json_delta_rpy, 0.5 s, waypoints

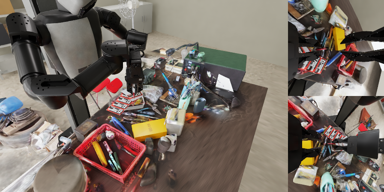R 335 53 210, -24 29 -93, 76 65 0, 27. L 285 113 136, 34 -48 -81, -81 -58 0, 10. Camera 762 -529 733, -42 67 -61, 84 54 1

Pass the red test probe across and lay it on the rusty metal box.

{"right": {"position": {"x": -34.6, "y": 37.6, "z": -77.5}, "rotation": {"roll": 13.0, "pitch": 10.9, "yaw": -2.9}, "grip": 0.28}, "left": {"position": {"x": 0.1, "y": 0.0, "z": -0.3}, "grip": 0.00}}
